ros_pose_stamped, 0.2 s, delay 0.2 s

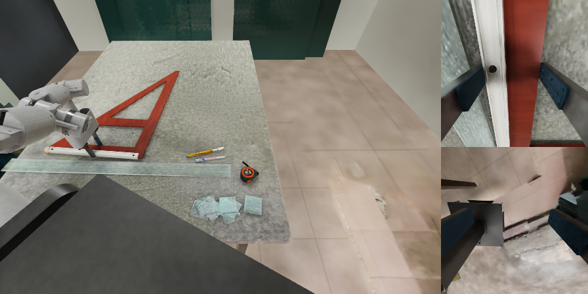R 417 -414 256, 3 3 -100, 1 -100 -3, 94. L 341 849 20, -1 0 -100, 92 39 -1, 61. Base. Head 29 48. Camera 51 28 768, 58 31 -75, 47 -88 0
right_pose: {position: {x: 0.4168, y: -0.4138, z: 0.2556}, orientation: {x: -1.000, y: -0.006, z: -0.016, w: 0.014}}
right_gripper: {position: 0.0940}
left_pose: {position: {x: 0.3413, y: 0.8492, z: 0.0197}, orientation: {x: -0.554, y: -0.832, z: 0.003, w: 0.002}}
left_gripper: {position: 0.0612}
base: {forward: 0.0000, left: 0.0000, turn_left: 0.000}
head: {pan: 0.498, tilt: 0.845}

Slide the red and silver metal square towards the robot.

right_pose: {position: {x: 0.4158, y: -0.4147, z: 0.2565}, orientation: {x: -1.000, y: -0.005, z: -0.014, w: 0.014}}
left_pose: {position: {x: 0.3420, y: 0.8498, z: 0.0525}, orientation: {x: -0.554, y: -0.832, z: 0.019, w: 0.016}}
left_gripper: {position: 0.0200}
